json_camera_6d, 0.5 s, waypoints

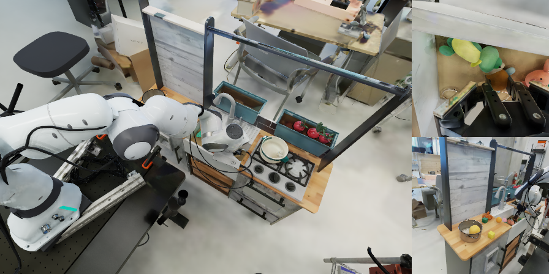R 120 89 1126, 3 33 94, -94 -32 14, 29. Camera 926, 0 -53 -85
{"arm": {"position": [0.120, 0.089, 1.126], "rotation": [-0.351, 0.886, -0.304, -0.936, -0.322, 0.141], "gripper": 0.029}}

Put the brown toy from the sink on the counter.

{"arm": {"position": [0.114, 0.062, 1.087], "rotation": [-0.354, 0.885, -0.302, -0.935, -0.325, 0.144], "gripper": 0.000}}
